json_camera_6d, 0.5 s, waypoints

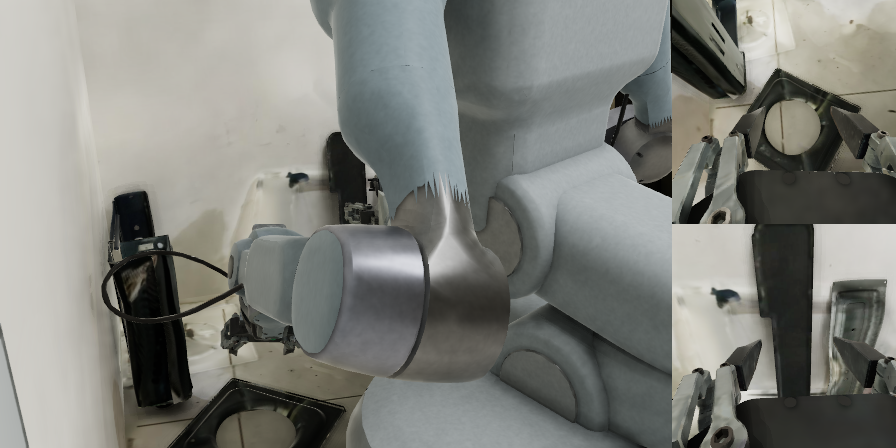R 58 -41 1397, -29 -22 93, 96 -12 26, 77. L -111 187 1038, -15 46 87, 99 1 16, 68. Camera 762, 0 -91 -42
{"right": {"position": [0.058, -0.041, 1.397], "rotation": [-0.059, -0.968, -0.243, 0.956, -0.124, 0.264], "gripper": 0.077}, "left": {"position": [-0.111, 0.187, 1.038], "rotation": [-0.061, -0.886, 0.459, 0.987, 0.014, 0.159], "gripper": 0.068}}

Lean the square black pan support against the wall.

{"right": {"position": [0.066, -0.045, 1.366], "rotation": [-0.063, -0.971, -0.230, 0.957, -0.125, 0.263], "gripper": 0.078}, "left": {"position": [-0.080, 0.239, 1.043], "rotation": [0.167, -0.772, 0.614, 0.986, 0.127, -0.108], "gripper": 0.068}}
